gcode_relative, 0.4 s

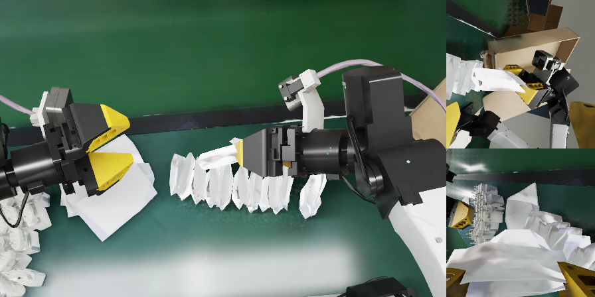R 241 -52 197, 26 80 -54, 24 -60 -76, 57. L 257 127 229, 27 -94 -21, 23 -14 96, 85. Camera 59 9 804, 30 -3 -95, -9 -100 0

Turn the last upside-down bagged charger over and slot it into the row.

T1 G91 G1 X-11.7 Y-25.2 Z0.9 A-21.8 B-6.0 C17.8 S51.2
T2 G91 G1 X-0.4 Y-0.2 Z-0.1 A0.0 B0.0 C0.0 S85.7
